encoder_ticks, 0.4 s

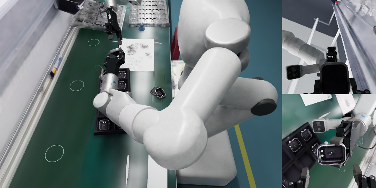R joints 94 54 -107 -93 26 -50 43, 366 -44 297, -22 84 -51, 36 55 75, 67. L joints -75 54 112 -97 83 17 53, 356 24 275, 2 -100 7, 90 -1 -43, 43. Camera 199 689 818, 5 -64 -77, -100 -8 0
3121,2666,836,986,2344,1481,2541,67,1200,2665,3324,949,2990,2236,2648,43

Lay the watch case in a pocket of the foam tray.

3098,2636,843,971,2303,1521,2494,68,1200,2665,3324,949,2990,2236,2648,29
